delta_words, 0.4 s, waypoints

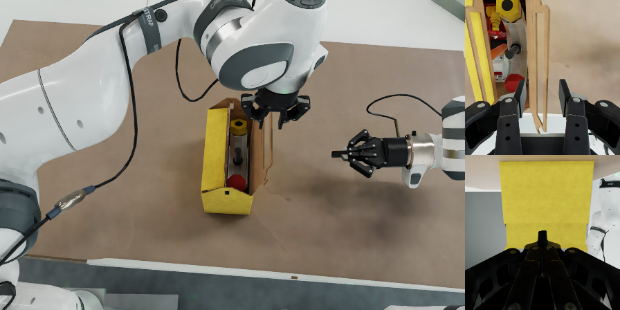R 280 823 396, -98 19 5, -5 0 -100, 0. L 94 675 398, 0 100 0, 100 0 -3, 39. Camera 965, 1 90 43, 100 -2 0

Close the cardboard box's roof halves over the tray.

R right 0 L right 5 down 37 near 4 cw 1
